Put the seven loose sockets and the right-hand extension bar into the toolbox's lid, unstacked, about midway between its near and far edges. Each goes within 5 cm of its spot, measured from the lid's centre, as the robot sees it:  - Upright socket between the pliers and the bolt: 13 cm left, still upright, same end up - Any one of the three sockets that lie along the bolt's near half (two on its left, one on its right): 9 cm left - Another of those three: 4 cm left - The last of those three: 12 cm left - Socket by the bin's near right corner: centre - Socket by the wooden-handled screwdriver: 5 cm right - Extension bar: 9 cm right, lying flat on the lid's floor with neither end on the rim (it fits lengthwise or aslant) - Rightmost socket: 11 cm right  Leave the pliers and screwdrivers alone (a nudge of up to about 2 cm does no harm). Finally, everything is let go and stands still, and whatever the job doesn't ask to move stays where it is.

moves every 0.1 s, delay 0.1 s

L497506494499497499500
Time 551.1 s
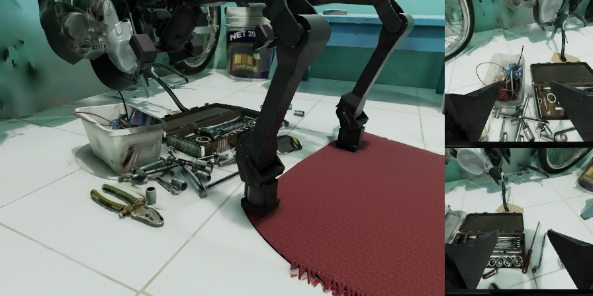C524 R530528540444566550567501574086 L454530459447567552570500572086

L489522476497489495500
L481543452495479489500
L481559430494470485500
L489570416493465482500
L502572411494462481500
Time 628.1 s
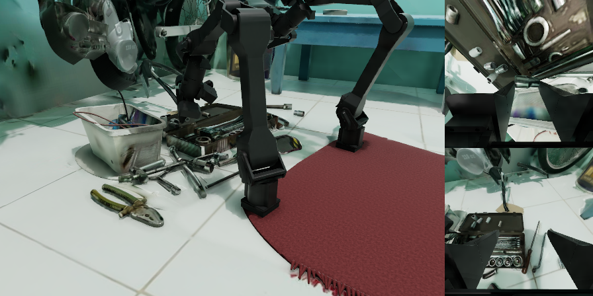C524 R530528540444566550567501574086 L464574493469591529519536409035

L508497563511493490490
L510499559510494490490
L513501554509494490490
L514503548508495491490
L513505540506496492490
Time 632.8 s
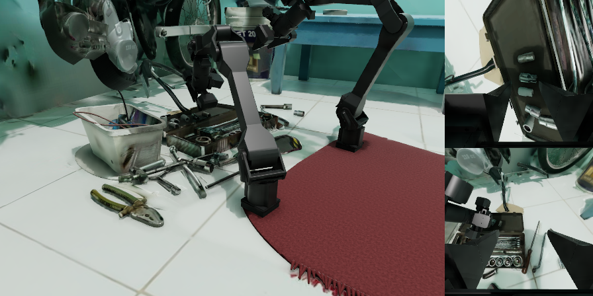C524 R530528540444566550567501574086 L475577531486590542543543421047

L504493496
L500498499
hold
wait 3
L498497494500497499500
L494489478499491496500
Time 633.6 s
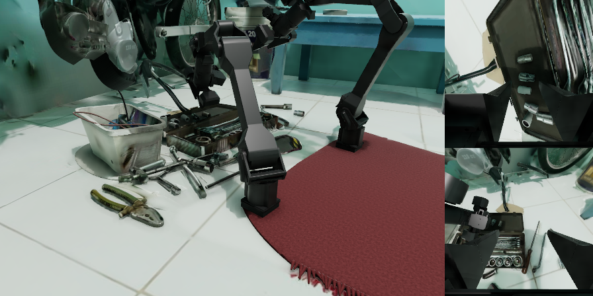C524 R530528540444566550567501574086 L475575529486589542544544422047

L489481456497483492500
L487475436496476489500
L489474424496471488500
L494477421496470488500
L499483426496473489500
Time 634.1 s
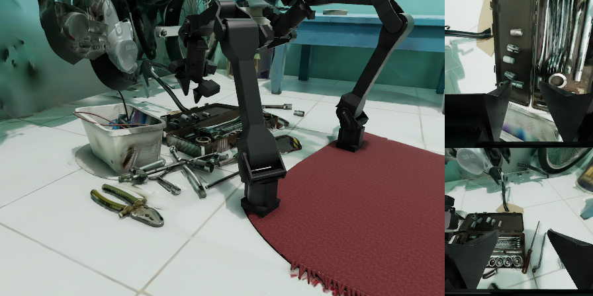C524 R530528540444566550567501574086 L471563499485594531579530446047

L503489440496478491500
L504493462498486494500
L502497484499494498500
L500499497
hold
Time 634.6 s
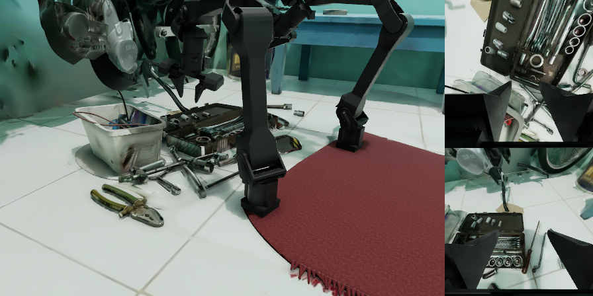C524 R530528540444566550567501574086 L472559482486596525590522464047

hold
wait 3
R502504504500500498500
R509516514499501493500
R519533528497501487500
R531548537495501482500
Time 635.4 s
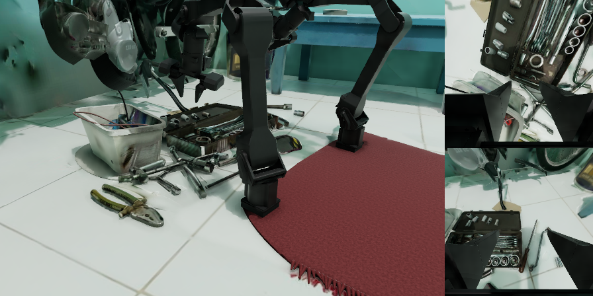C524 R534534546451571550569496573086 L472559482486596525590522464047

R542559540492500479500
R552565539488500479500
R560566533485499481500
R563563523484498484500
R561557513484498488500
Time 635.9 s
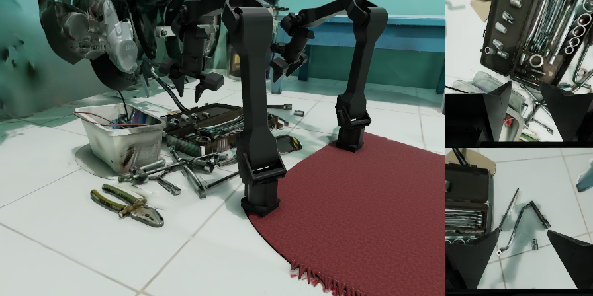C524 R561565564478592532565489575086 L472559482486596525590522464047

R552548505486498493500
R540537500488498496500
R525522498493498498500
R509508499497499499500
R501502499
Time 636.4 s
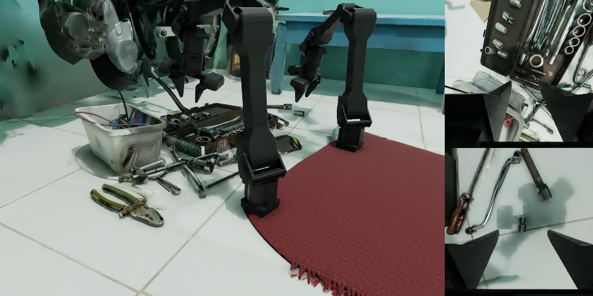C524 R578581565485598516562497578086 L472559482486596525590522464047

hold
hold
hold
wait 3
R500506501500500500460
R501512501500500500460
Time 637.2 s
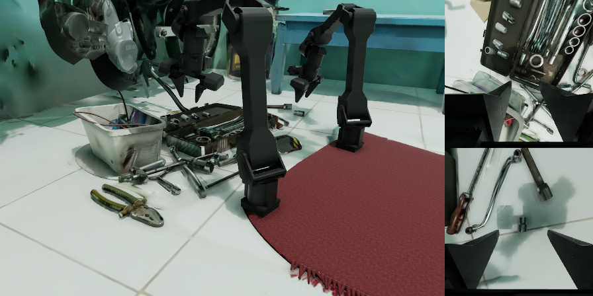C524 R578581565485598515562497579072 L472559482486596525590522464047

R500510501500500500465
R500510501500500500487
R500512501500500500507
R500510500
R500510501
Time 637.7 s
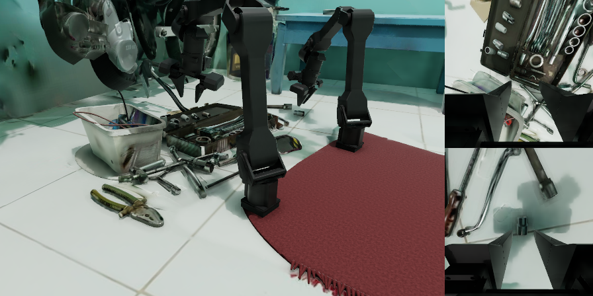C524 R578587565485598515562497578038 L472559482486596525590522464047

R500513501
R500510500
R500510500
R500512501
R500510500
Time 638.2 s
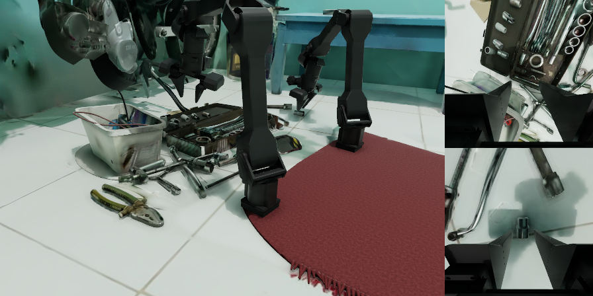C524 R578593565485598515562497578038 L472559482486596525590522464047

R500507500
R500507500
R500507500
R500505501
R500502501500499500462
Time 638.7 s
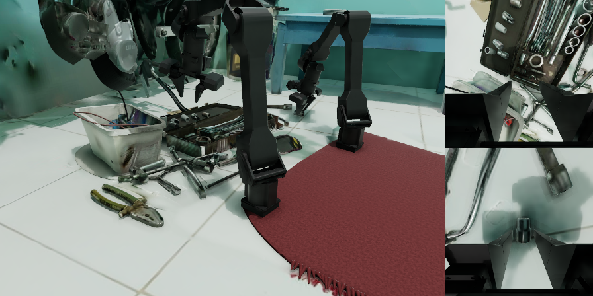C524 R578596565485598515562497578038 L472559482486596525590522464047

R500501500500499500462
R501500500500500500477
R501500500500500500480
R500500500500500500480
R499500500500500500480
R500494500
R501488500
